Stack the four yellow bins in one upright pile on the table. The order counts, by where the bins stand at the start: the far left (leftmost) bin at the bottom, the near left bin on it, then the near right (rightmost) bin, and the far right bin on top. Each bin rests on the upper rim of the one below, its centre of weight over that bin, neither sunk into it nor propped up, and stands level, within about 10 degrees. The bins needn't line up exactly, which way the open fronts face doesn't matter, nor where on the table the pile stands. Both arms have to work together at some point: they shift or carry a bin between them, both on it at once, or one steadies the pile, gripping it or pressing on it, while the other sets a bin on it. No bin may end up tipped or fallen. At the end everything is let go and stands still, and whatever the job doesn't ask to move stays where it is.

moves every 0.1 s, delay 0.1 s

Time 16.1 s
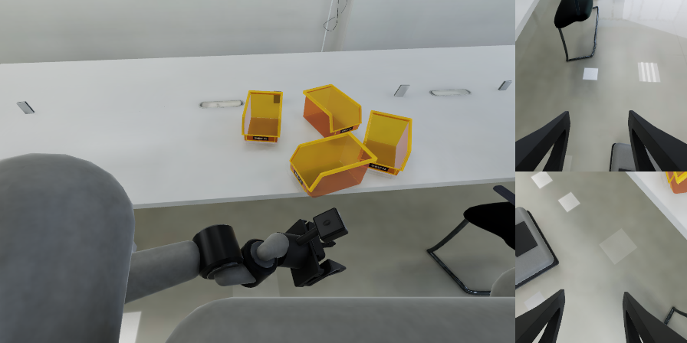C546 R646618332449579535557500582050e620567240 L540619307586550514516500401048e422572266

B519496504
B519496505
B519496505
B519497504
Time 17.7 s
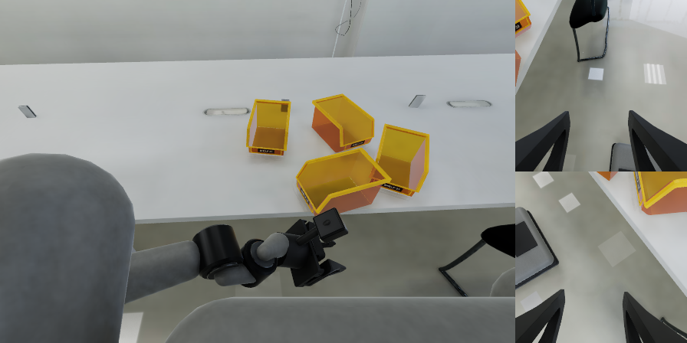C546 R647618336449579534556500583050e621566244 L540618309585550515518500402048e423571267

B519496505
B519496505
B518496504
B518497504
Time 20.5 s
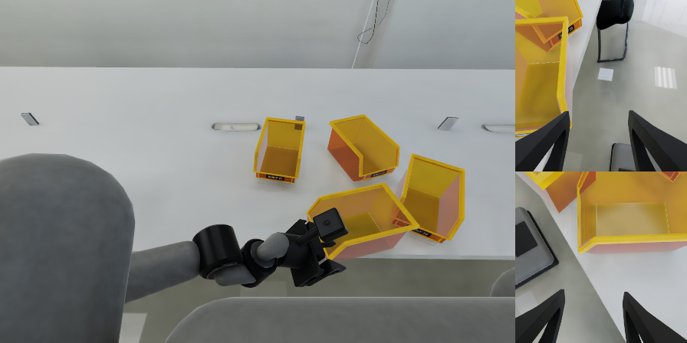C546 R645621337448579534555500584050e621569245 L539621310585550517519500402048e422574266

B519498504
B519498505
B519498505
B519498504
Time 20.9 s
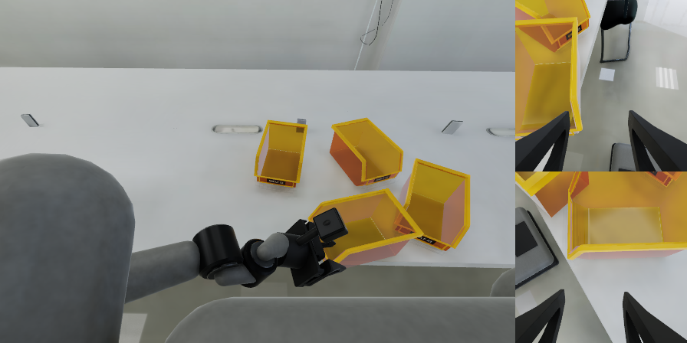C546 R647625335449579535556500583050e621573243 L540625309586550515517500401048e423578268

B519498504
B519498504
B519498504
B519498504
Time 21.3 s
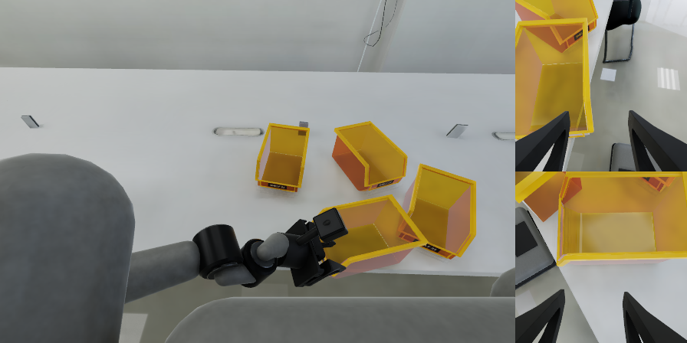C546 R648619333449579535556500583050e623567240 L542619307586550515517500402048e424572265

B519498505
B519498505
B519498504
B519498504
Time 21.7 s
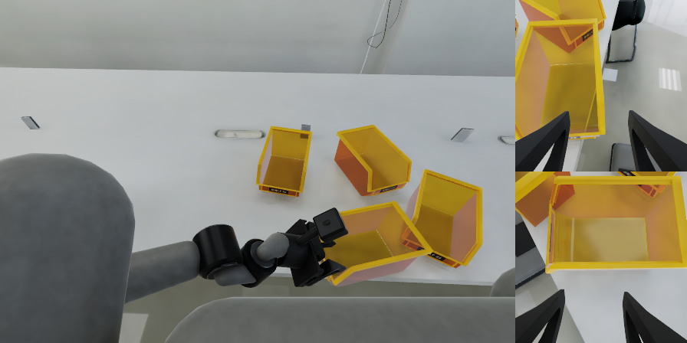C546 R648619330449579535556500583050e621567238 L541619305586550515517500401048e423572265

B519498504
B519498505
B519498505
B519498504
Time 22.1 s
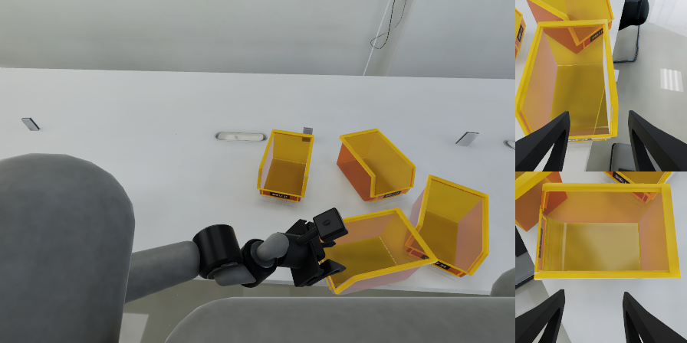C546 R645619333449579535556500583050e619568241 L539620307586550515517500401048e421573266

B519498504
B519498504
B519498505
B519498505
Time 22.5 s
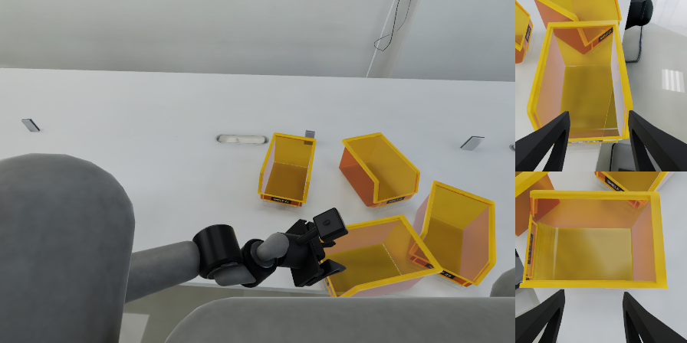C545 R642615336449579535556500583050e616564244 L536616310586550515517500401048e418569269

B519498504
B519498504
B519498504
B519498504
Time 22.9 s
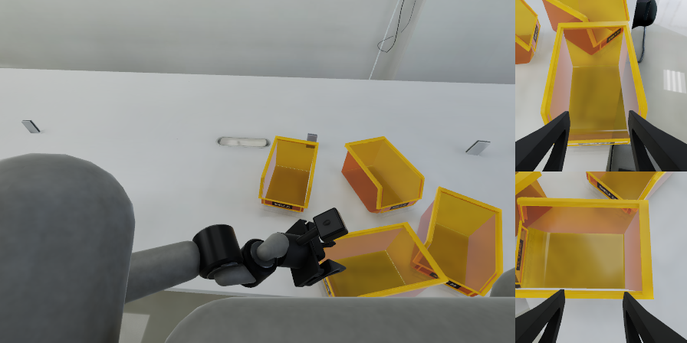C546 R644622338449579535557500582050e618570246 L538622313586550514516500401048e420575272

B519498505
B519498505
B519498504
B520498504
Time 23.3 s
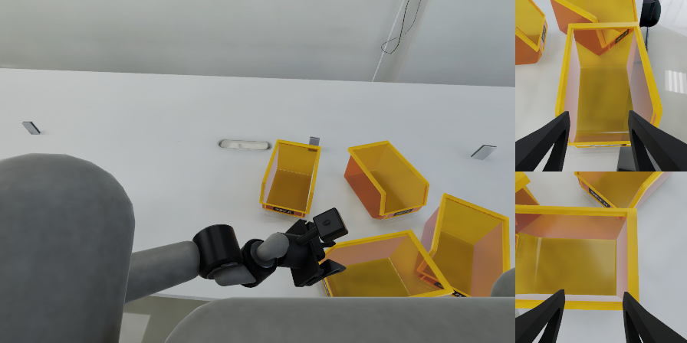C546 R651618334449579535557500582050e624566242 L544618309586550514516500401048e426571269

B520498504
B520498504
B519498505
B519499505
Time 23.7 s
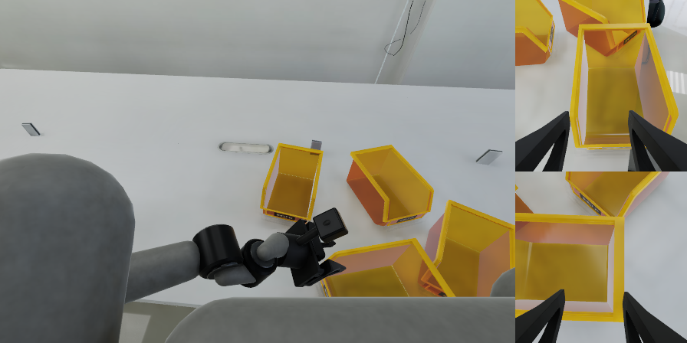C545 R645616338449579535557500582050e619565246 L539617313586550514516500401048e421570272

B519499505
B514499503
B509499501
hold
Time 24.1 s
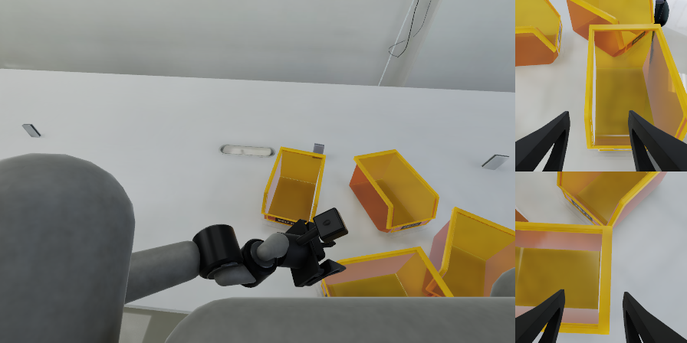C546 R647619334449579535556500583050e620567242 L540620309586550515517500401048e422573267

hold
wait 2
R499512504 L501509507500501500500
R498525508 L502520513
R498533510 L506529511
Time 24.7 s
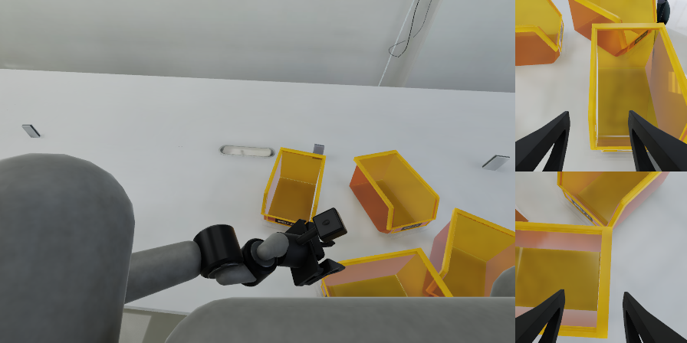C546 R645625333447579531554503584050e621567244 L540624311585550515517501401048e424575267

R502525513502502498500 L511527503
R503516516503502497500 L512523498
R503511516504502497500 L510518499
R503507511504502498500 L507511499
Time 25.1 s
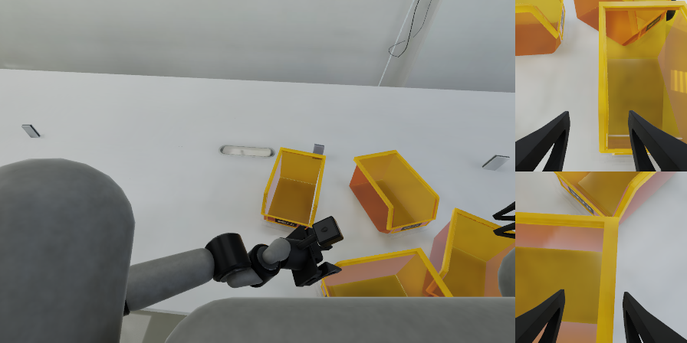C546 R644635336447579531554503584050e621566249 L543634313585550515517501401048e428580268

R502508508503503498500 L506508499
R503509507502503498500 L506508500
R502510506502502499500 L505508499
R502508505502502499500 L504506499
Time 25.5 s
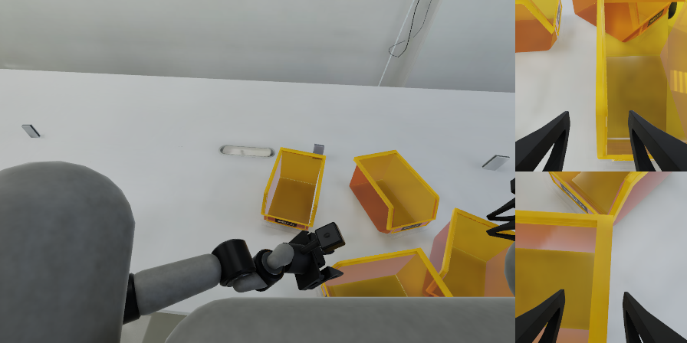C546 R643639337447579532555502584050e620568252 L545638313585550515517500401048e430583268

R501506506502502499500 L504505500
R501506506502502498500 L504506501
R501507505502502498500 L504506501
R502507505502502498500 L504504500
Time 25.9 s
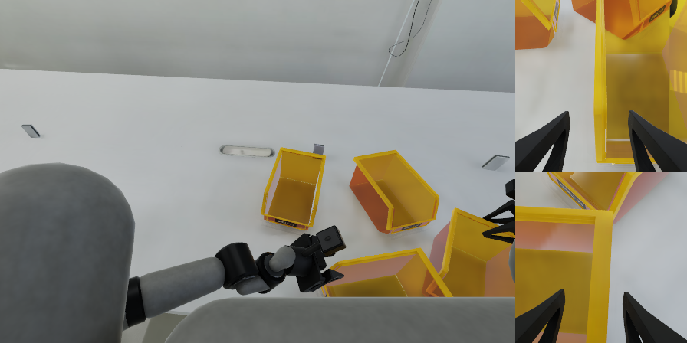C546 R643641338447579532555502584050e619569253 L546641313585550515517500401048e432585267

R503504505502502499500 L502502499
R503500505503502499500 L501500500
R502499504
R502500504
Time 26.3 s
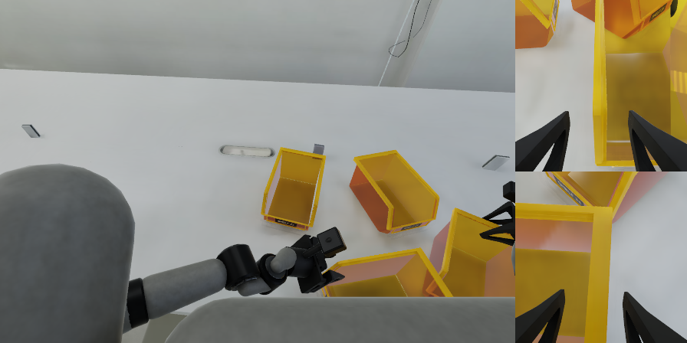C546 R643642338447579533555502584050e619570254 L546641313586550515517500401048e432586267

R502501503
R503499504
R502499502
R501499502
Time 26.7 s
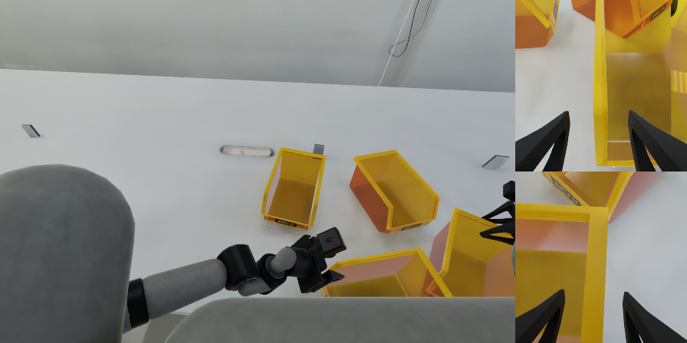C546 R643642339448579534556500583050e619570254 L546642313586550515517500401048e433586267

hold
hold
hold
hold
L500498500500500500460
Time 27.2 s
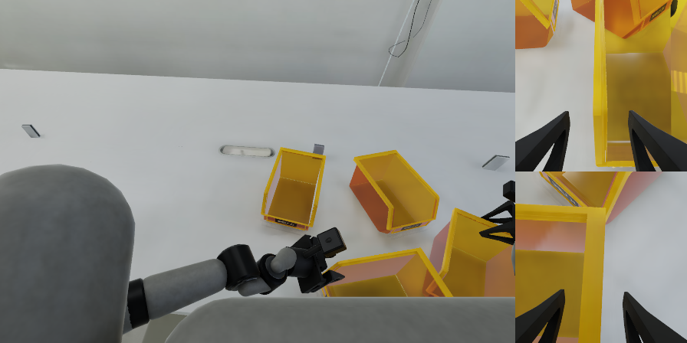C546 R643642339449578535556500583050e619570254 L546642313586550515517501401048e433586267

L500498500500500500460
L500498500500500500464
L500498500500500500484
L500499500500500500487
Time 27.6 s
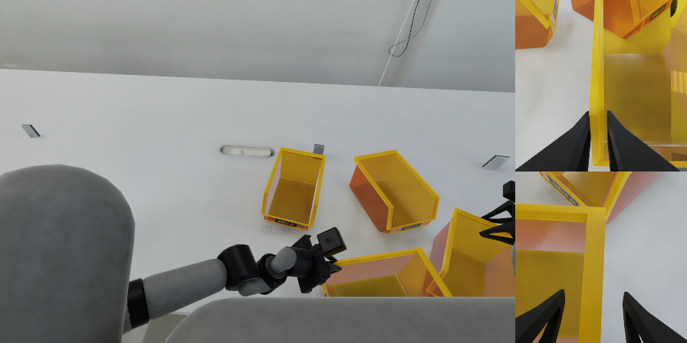C546 R643642339449578535556500583050e619570254 L546642313586549515517501401013e432586267

L500498500500500500487
L500498500501500500487
L497491499
L494484499
L488471501
L484462504
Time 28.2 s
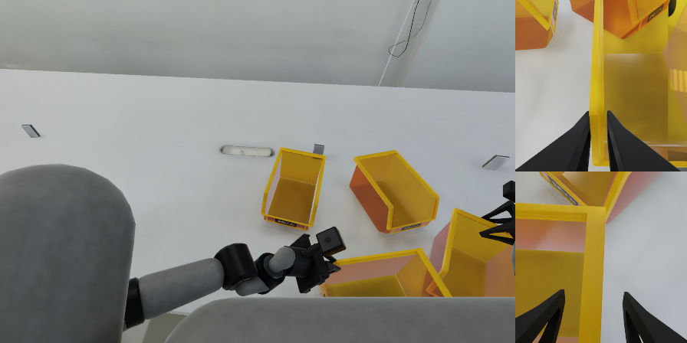C546 R643642339449578535556500583050e619570254 L544637312586550514516500401013e429582267

L481462511
L479466518
L481474519
L487480514
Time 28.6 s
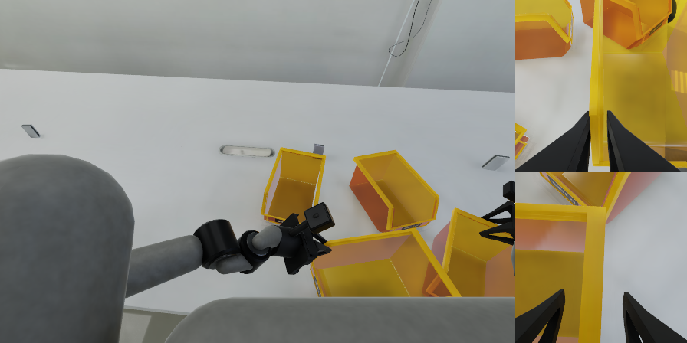C546 R643642339449578535556500583050e619570254 L536624318585550516517502401013e424574269

L494489506
L499492501e498491504
L501494498e499493503
L501495500
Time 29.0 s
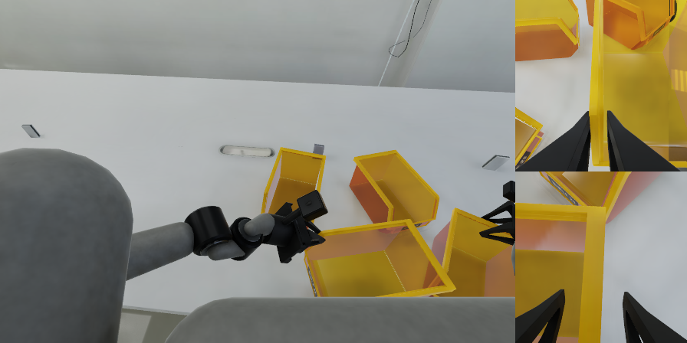C546 R643642339449578535556500583050e619570254 L535622319586550514516501401013e422571270

L500497501
L500497501
L500497501
L500497501
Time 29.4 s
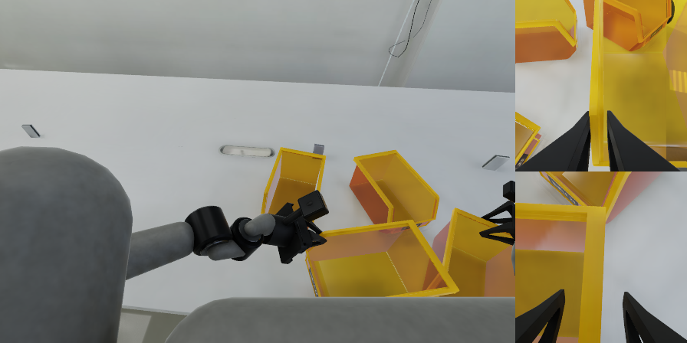C546 R643642339449578535556500583050e619570254 L535622319586549514516501401013e422570270

hold
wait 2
L496492508
L492485517
L487476529
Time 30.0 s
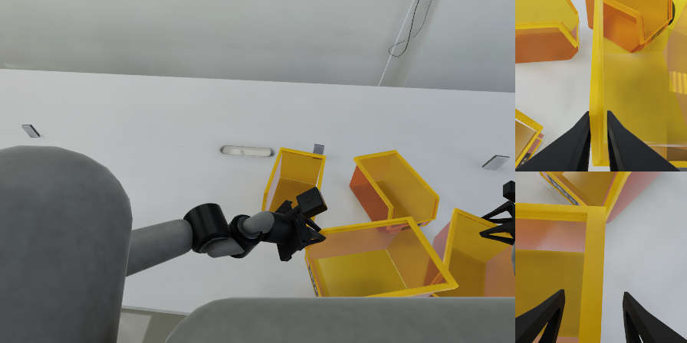C546 R643643339449578535556500583050e619570254 L534619323586549515517501401013e421568271

L485472532500501501490
L482470537
L481468540499501501490
L483476537
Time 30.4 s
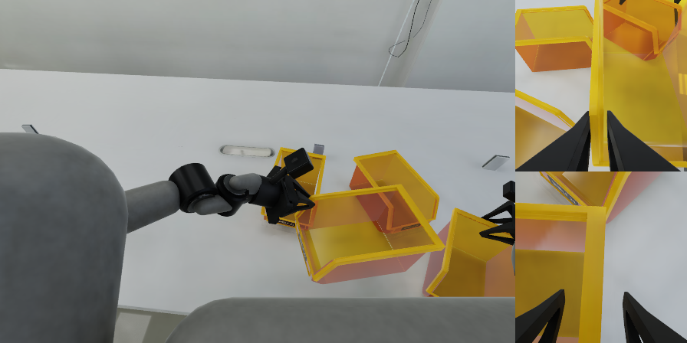C546 R643643339449578535556500583050e619570254 L527606338586549514515500401013e420562275

L486482532
L488486529
L495490517
L495493520
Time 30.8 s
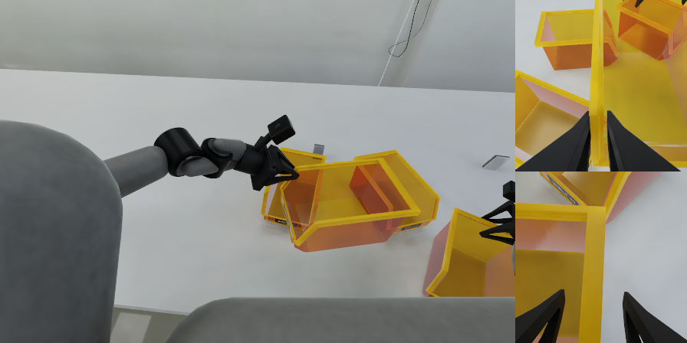C546 R643643339449578535556500583050e619570254 L521601350585550515517501401013e421558279

L493496525
L488494535
L495493522
L497495520
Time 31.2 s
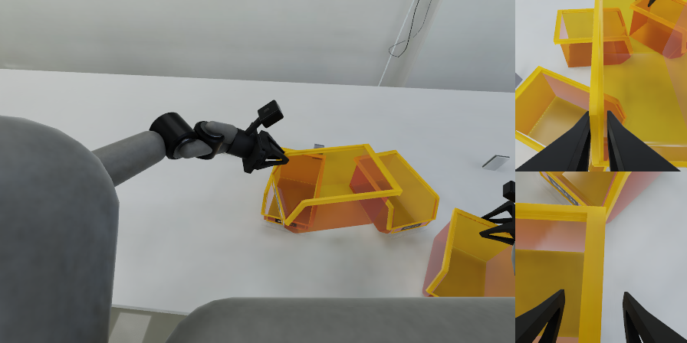C546 R643643339449578535556500583050e619570254 L516600360585550515517500401013e423559283

L494498526
L488498536
L494496523
L498496520
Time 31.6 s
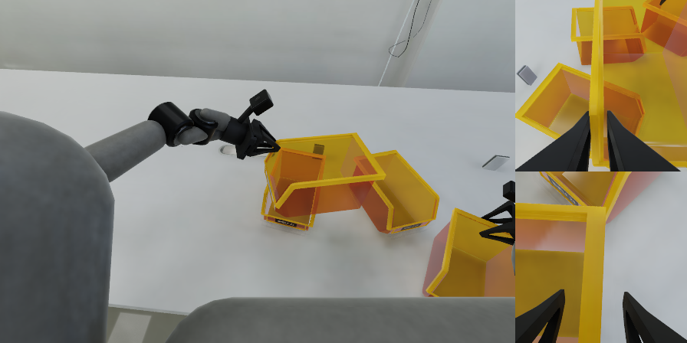C546 R643643339449578535556500583050e619570254 L512601371585551515517500401013e427560287

L495497526
L489496536
L495495522
L498496520
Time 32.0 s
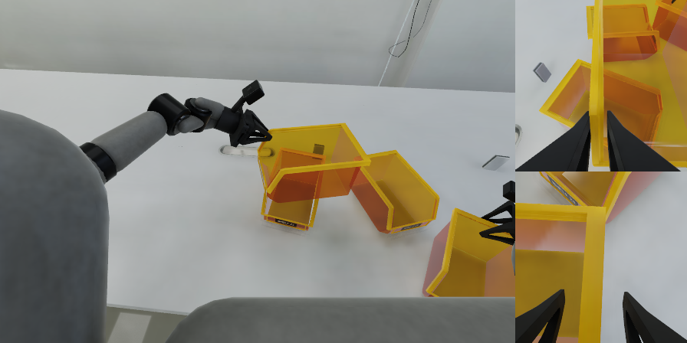C546 R643643339449578535556500583050e619570254 L507601382585551515517500401013e433561292

L495498526
L492498526
L498501520
L501506516
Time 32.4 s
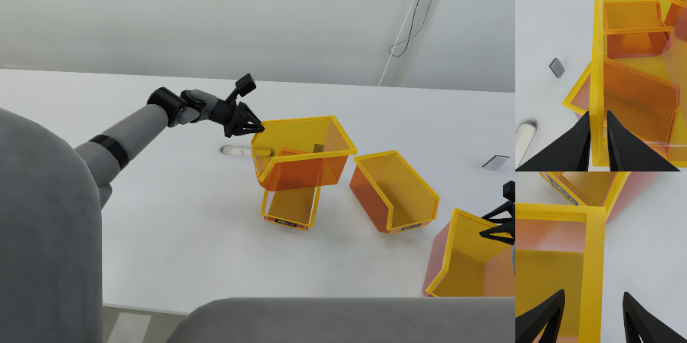C546 R643643339449578535556500583050e619570254 L505602390586550514516500401013e438561297

L500506513
L502507506
L504507503
L504508502
